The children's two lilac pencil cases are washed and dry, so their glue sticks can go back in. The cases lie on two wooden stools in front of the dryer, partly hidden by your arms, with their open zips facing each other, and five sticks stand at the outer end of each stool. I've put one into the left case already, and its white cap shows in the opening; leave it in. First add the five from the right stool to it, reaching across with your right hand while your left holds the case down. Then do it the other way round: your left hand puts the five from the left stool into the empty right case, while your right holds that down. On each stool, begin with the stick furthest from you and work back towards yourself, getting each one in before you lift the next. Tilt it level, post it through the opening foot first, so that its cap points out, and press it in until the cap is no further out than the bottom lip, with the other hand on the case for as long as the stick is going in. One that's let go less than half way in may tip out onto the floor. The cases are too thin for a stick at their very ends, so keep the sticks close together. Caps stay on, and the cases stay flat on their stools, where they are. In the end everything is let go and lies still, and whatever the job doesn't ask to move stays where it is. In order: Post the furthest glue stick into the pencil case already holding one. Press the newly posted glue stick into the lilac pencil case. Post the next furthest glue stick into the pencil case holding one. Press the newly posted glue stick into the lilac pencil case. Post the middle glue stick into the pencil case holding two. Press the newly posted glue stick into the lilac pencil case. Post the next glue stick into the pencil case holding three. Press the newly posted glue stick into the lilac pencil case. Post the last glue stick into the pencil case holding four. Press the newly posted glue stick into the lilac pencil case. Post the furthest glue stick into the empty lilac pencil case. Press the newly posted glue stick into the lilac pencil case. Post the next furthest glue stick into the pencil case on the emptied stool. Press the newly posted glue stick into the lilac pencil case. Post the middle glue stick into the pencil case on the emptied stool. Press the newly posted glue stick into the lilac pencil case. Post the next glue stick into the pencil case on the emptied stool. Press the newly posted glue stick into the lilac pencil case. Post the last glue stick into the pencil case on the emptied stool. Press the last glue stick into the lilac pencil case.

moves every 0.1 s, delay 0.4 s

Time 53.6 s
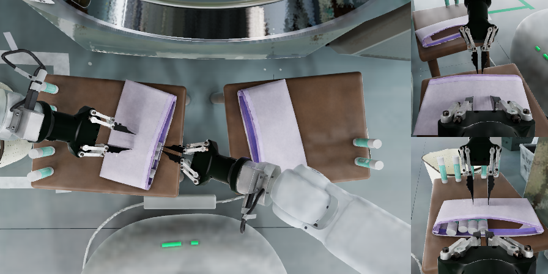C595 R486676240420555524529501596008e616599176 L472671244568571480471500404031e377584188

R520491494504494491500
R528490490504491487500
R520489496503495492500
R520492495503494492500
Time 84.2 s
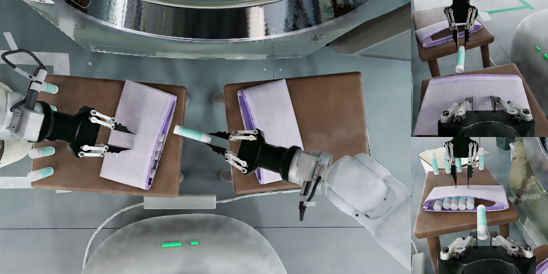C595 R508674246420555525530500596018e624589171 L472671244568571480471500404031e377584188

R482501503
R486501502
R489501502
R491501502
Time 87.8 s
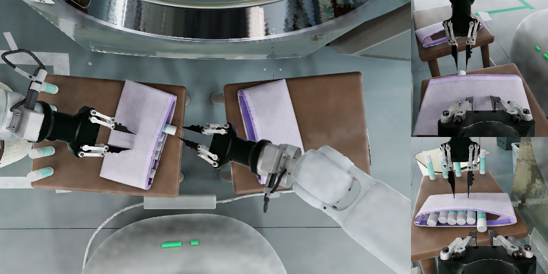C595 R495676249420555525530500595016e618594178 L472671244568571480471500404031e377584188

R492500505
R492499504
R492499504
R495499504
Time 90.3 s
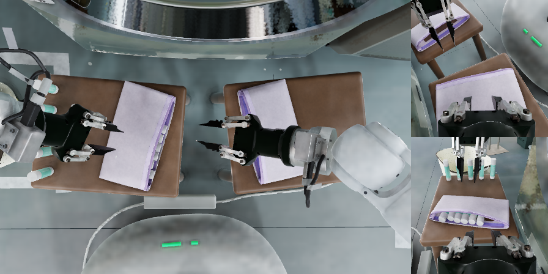C595 R506661248421560510512499599030e623584178 L467657245547587486454511412036e374574189

R535497506500494497500 L486483509512510510500e498478502
R536499506500494496500 L484486510512510510500
R536501505500494496500 L484490510511510510500
R536503504500494497500 L483491511511510510500
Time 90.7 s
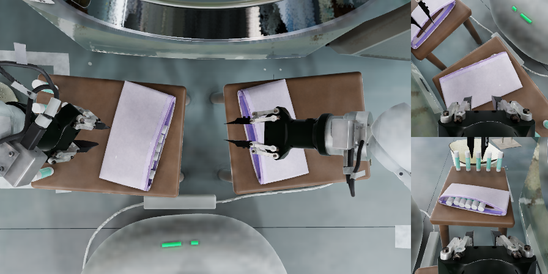C595 R518659249423564502502499600030e625580176 L462650248533594495441516421036e373568189

R536507503500493497500 L484494511512510510500
R535509503499493496500 L483496512512510510500e497485497
R532514503499493496500 L485500511511510510500e498485498
R530517503500493496500 L484501513511510510500
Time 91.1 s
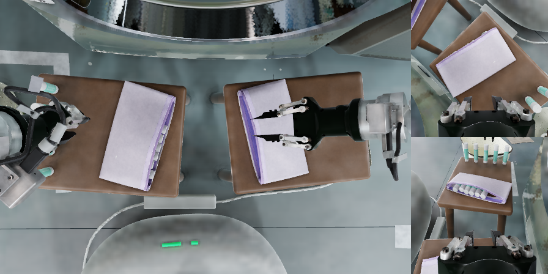C595 R533657251426567494491499600030e625578177 L453645253515598509427517434036e373561190

R518513501500496497500 L486504512511510510500
R506505500 L486505513511510510500
R501502498 L490508510510509509500
R501502498 L492508508508508507500
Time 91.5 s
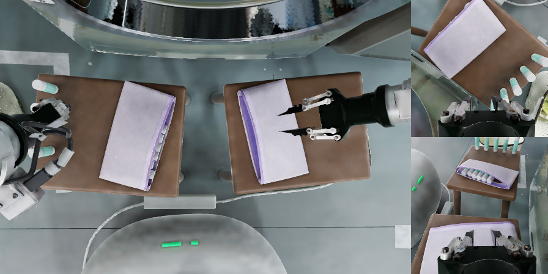C595 R545660252429570487481499598030e624578180 L445645258502597523417515446036e372557189

R501502498 L495507505506506505500
R501502498e500493503 L497503503503503503500e501495501
Re500492504 L499504502503503502500e502494502
R501501499 L499501506504504503500
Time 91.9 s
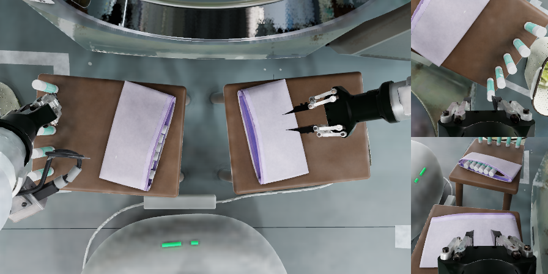C595 R549663253431571485478500598030e623578182 L438648265491591540408508461036e371557188

L499503503503503503500
L500502505504503503500
L501503504504504503500
L501504503503504503500
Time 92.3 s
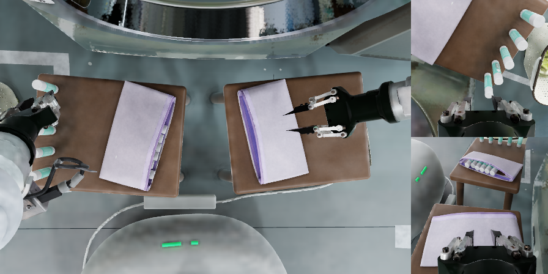C595 R550663253432572485478500597030e623576182 L436650267488588546406505466036e371557188

L501502501
Re500493503 L502500500
Re500493503 L503499500
R501502498 L503499500
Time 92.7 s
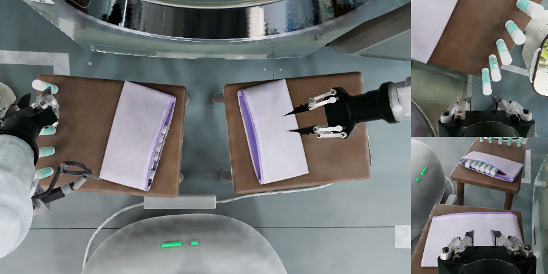C595 R550663252432571484478500597030e623576182 L434652269485585551405501470036e372557188

L503498500
L503498500
L502498501
L502499501
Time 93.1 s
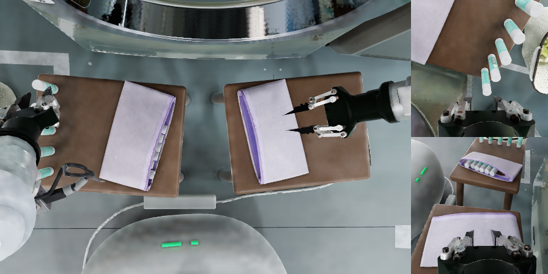C595 R549663253432571485478500598030e623575183 L434653269484584552404500472036e372557189

hold
hold
hold
hold
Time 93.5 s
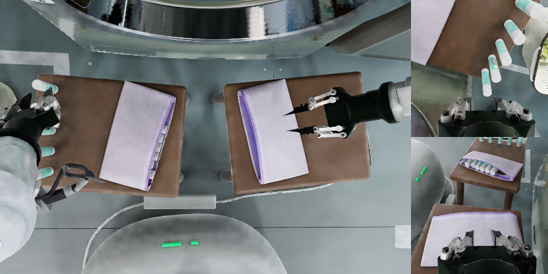C595 R550663253432572485478500598030e623575183 L434653269485584552404500472036e372557189

R493510498 L494506501
R488518497500498500500 L489511502
R488517494499497500500 L488512500
R494513499 L491513501
R499512500 L493514504
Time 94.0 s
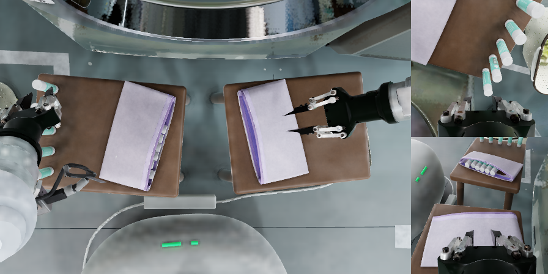C595 R549664253432571485478500598030e623575183 L434653269485584553404501472036e372557189

R501512500 L492514504
R500507500 L495509502
R500504500 L497507502
R500503499 L498508502
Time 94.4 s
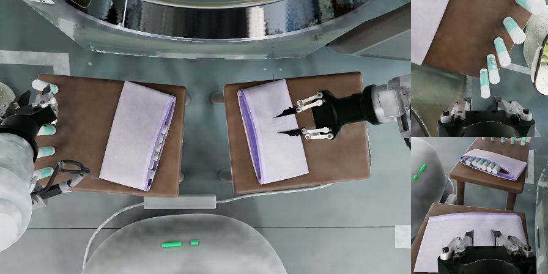C595 R546669252432571483476500597030e621577185 L431657270486584553404501472036e371558188

R500503499 L498509503
R500503499e499495504 L497509503
R500503499e499495504 L497508503
R501503498 L497508502
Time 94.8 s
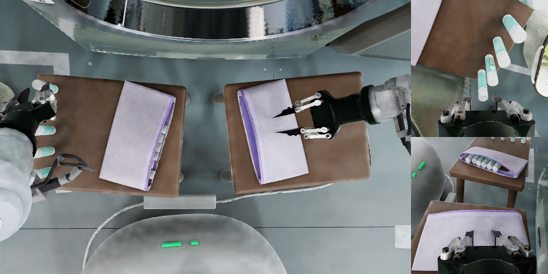C595 R546671252431571483476500597030e620578185 L430659272485584553404501472036e371559188

R501503499 L498506500
R500502499 L498503499
R500502499 L499502499
R501502499 L499502499
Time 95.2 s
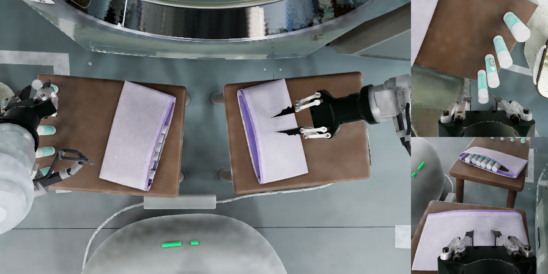C595 R546671252431571484476499597030e620576186 L430662273485584553404501472036e372560189

R501502499 L499502499
R501502499 L499502499
R501502499
R501502499
R501502499
R501502499
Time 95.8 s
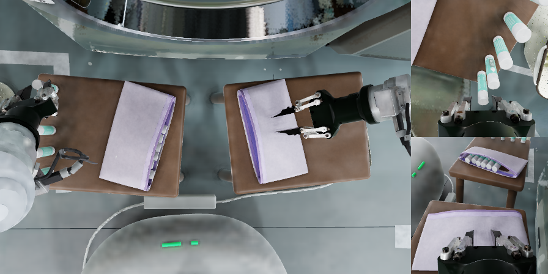C595 R546671252431571484476500597030e620577186 L429663273485584552404501472036e372560190

R501502499
R501502499
R501502499
R500501499 L500500500500500500464
R499500500 L500500500500500500464
L503485499498497496476
L507471498495493492483
L505474503497495494483
L510477501497495492483
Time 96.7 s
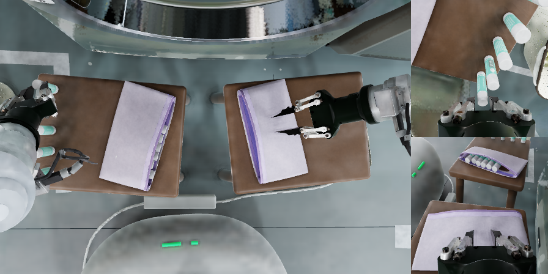C595 R546671252432571483476500597030e620577186 L429663273485584552404500472021e372560189

L513478493493491489490
L519474496494489487490
L523479495493489487490
L525485492493489487490
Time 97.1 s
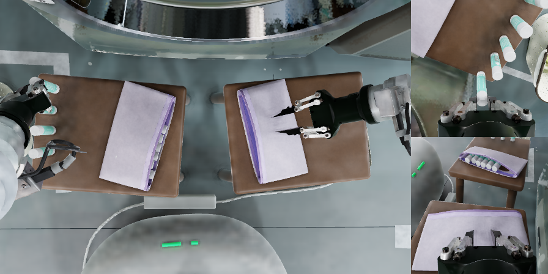C595 R546671252432571483476500597030e620577186 L432656272489588546407507465018e371558188

L528487493494490487490e502506503
Re499493504 L528493491493490487490
Re499492505 L529497490492489487490
L529499491492489487490
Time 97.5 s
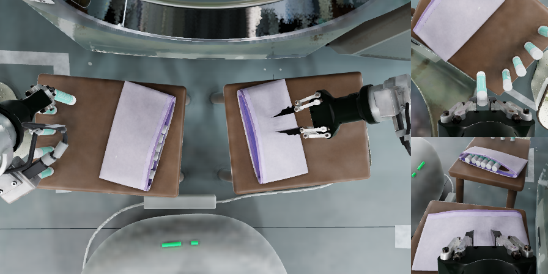C595 R546671252432571483476500597030e620576186 L440649268500594535416519449018e371557188

L529501491492490486490
L528504491492490486490
L528506491493489487490
L528507491493489487490
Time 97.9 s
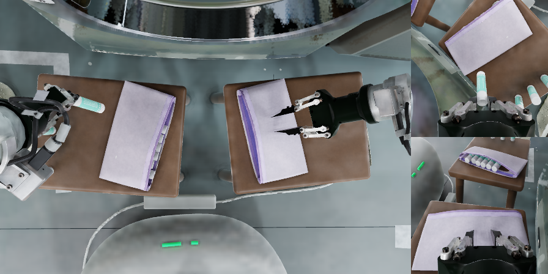C595 R546671252432571483476500597030e620575187 L453647264514596526430528434018e372559189

L528507490492490487490
L527508492492490487490
L528510493492490487490e502523498
L527512493492489487490e502525496
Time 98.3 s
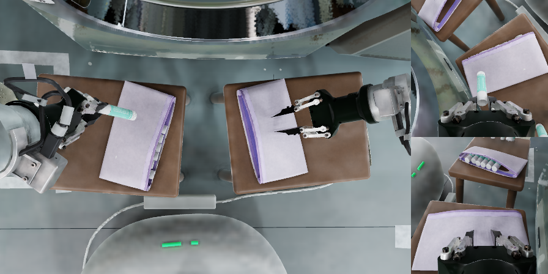C595 R546671252432571483476500597030e620575187 L465649260530594519448532421018e373563190

L528511493492489487490
L527512493492489487490
L527513494492489487490
L525515494492490487490
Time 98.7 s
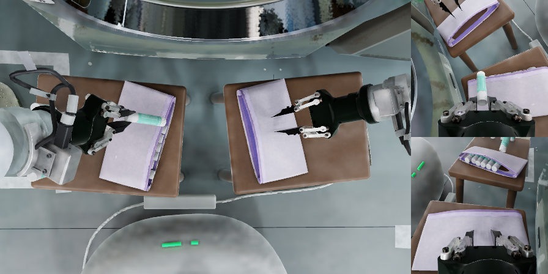C595 R546671252432571483476500597030e620575187 L475652257543589514464531412018e374569190

L525514496492490486490
Re499494503 L525515497492489486490
Re499494504 L525516498492489487490
L523516498492491488490
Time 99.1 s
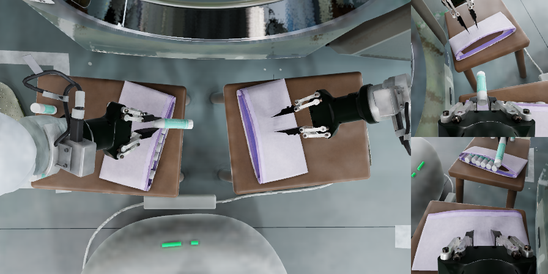C595 R546671252432571483476500597030e620575187 L487658254558581513485526404018e375578188

L518514500494492490490e508525493
L514511502495493492490e507521492
L509504501497496495490
L506503503498497496490
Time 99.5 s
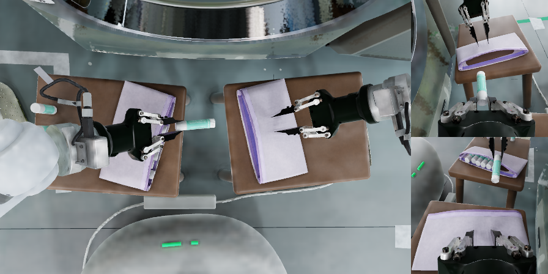C595 R546671252432571483476500597030e620573188 L499665252572568514506514401018e377588186

L507503504498496495490
L507506502498496496490
L506504502498497496490
L506502502499498496490
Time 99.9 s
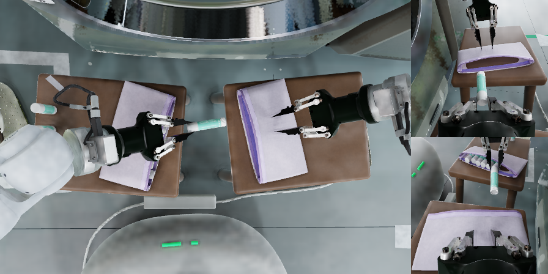C595 R545671252432571483476500597030e620573188 L504669252577561516515507401018e380596184

L505503503499497496490
L506503502498497496490
L505502502498498498490
L502499502
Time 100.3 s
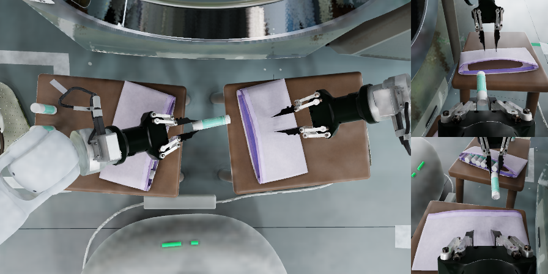C595 R545671252432571483476500597030e620573188 L507672252580558518520503402018e382599183

L500497502
L500498502
L500498502
L500498502
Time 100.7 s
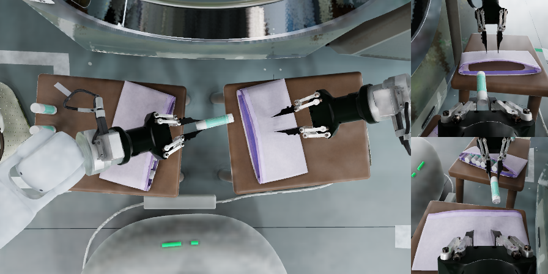C595 R546671252432571483476500597030e620573188 L509673253581555519523499403018e383601183

L500498502
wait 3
L514504504
L527508507
L532509507
L517507504
L513505504
L515503505
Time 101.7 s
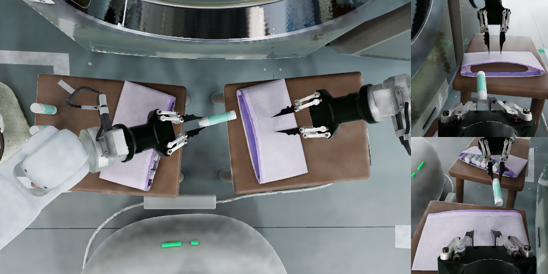C595 R545671252432571483476500597030e620573188 L512674254581555520524499403018e385602184

L518501503
L513502502e510508501
L509503502e508507500
L509501501
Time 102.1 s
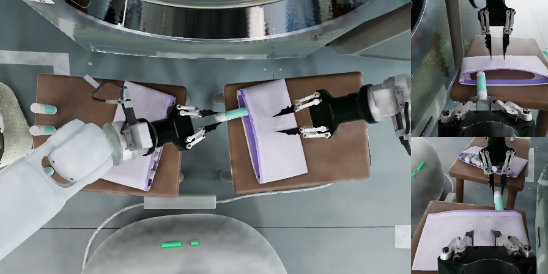C595 R545671252432571483476500597030e620573188 L520676257581555520524499403018e391605188

L507502501
L507501501
L507501502
L507501502
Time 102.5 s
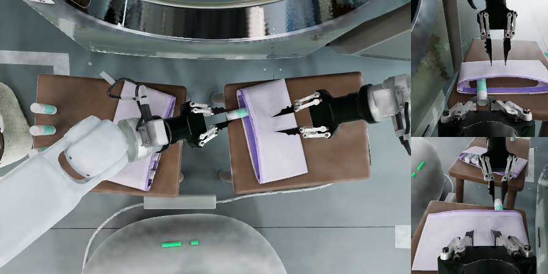C595 R545671252432571483476500597030e620573188 L526676258581555519524500403018e396608190

L504501501
hold
hold
hold
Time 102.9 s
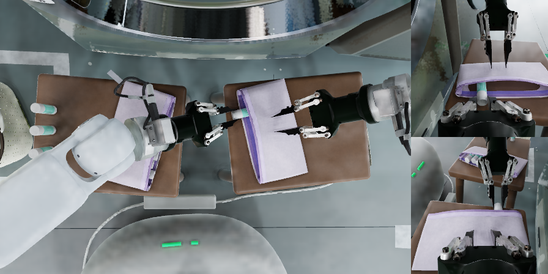C595 R545671252432571483476500597030e620573188 L529676258582555519524499403018e398609191

L496500499501499500514
L492500499501499500508
L491500496500500500505
L492499497
R500501500 L494499496
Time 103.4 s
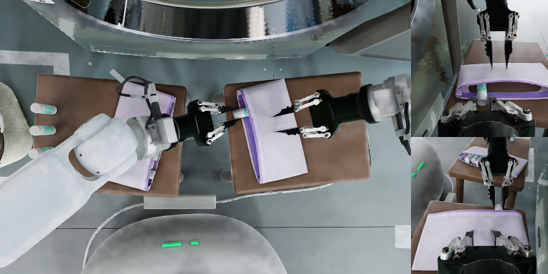C595 R545671252432571483476500597030e620573188 L529676259581555520524500403019e398609191

L493500497
L493499497
L496499498
L499500498
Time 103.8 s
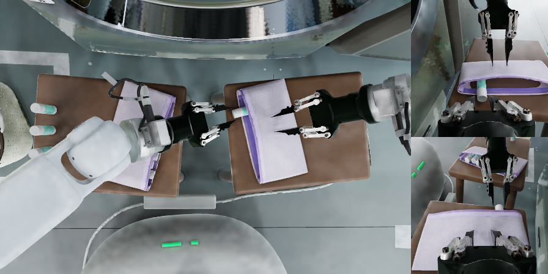C595 R545671252432571483476500597030e620573188 L526676258581555521525500403025e396608189

L501500497
L500500497
L500500498
hold
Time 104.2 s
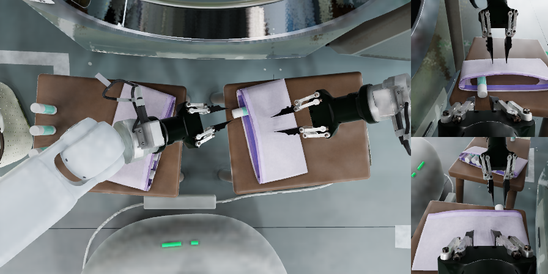C595 R545671252432571483476500597030e620573188 L524676258581555521525501403025e394608189

hold
hold
hold
hold
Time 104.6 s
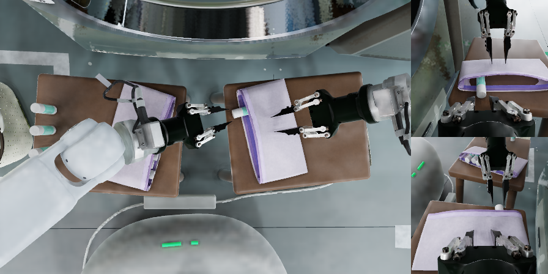C595 R545671252432571483476500597030e620573188 L524676257581555521524500403025e394608188

hold
L501499501500500500483
L502499502500500500483
L507499503500500500489
L510499503
L511499503
L508500504
L508500503
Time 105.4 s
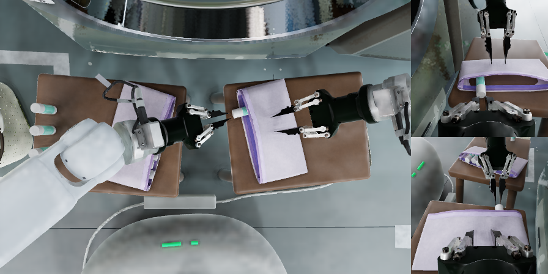C595 R545671252432571483476500597030e620573188 L524676257581555520524500403008e395608189

L507500503
L508500503
L506500503
L503500502
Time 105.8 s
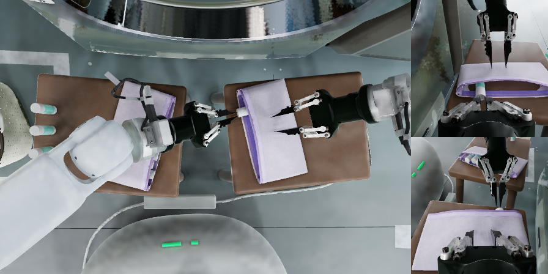C595 R545671252432571483476500597030e620573188 L528676258582554520524500403007e397609190

hold
hold
hold
hold
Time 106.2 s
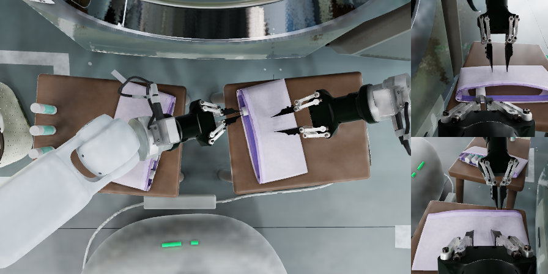C595 R545671252432571483476500597030e620573188 L531675259582554520524500403007e399610191

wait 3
L486490497502504504530
L472480495505507508530
L468475498508509510520
L473479494508511512505
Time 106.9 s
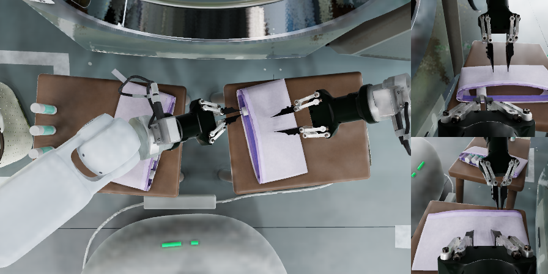C595 R545671252432571483476500597030e620573188 L531676259581554520524500403007e398609191

L473482493508512512500
L471482495509512512500
L469485495509511513500
L470484495509511513500
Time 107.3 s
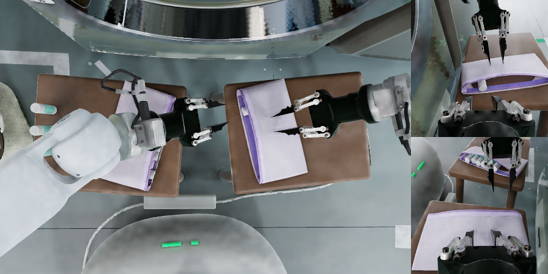C595 R545671252432571483476500597030e620573188 L521670258577562518516508402035e393602192

L469486495508511513500
L469486496508511513500
L469488496508512513500
L469488497508512513500
